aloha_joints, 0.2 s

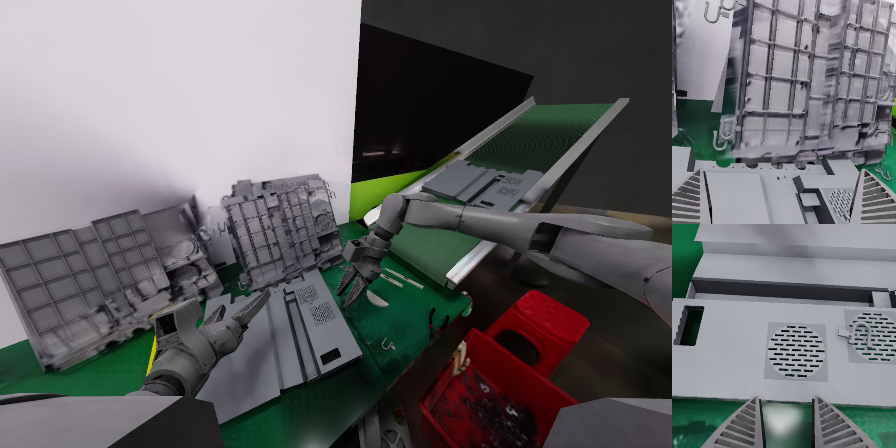R joints 1 -46 -82 -100 19 -20 72, 293 -10 86, -21 44 -87, 88 47 2, 40. L joints 141 -18 -10 -166 -18 32 -10, 212 260 169, 92 0 -39, 14 -94 32, 119. Base. Camera -119 24 603, 87 -1 -50, 0 -100 2
[2.454, -0.307, -0.167, -2.901, -0.312, 0.556, -0.180, 0.99, 0.012, -0.803, -1.438, -1.743, 0.325, -0.341, 1.263, 0.33, 0.000, 0.000, 0.000]

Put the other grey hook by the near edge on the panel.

[2.454, -0.307, -0.167, -2.901, -0.312, 0.556, -0.180, 0.99, 0.033, -0.894, -1.458, -1.789, 0.278, -0.234, 1.327, 0.35, 0.000, 0.000, 0.000]
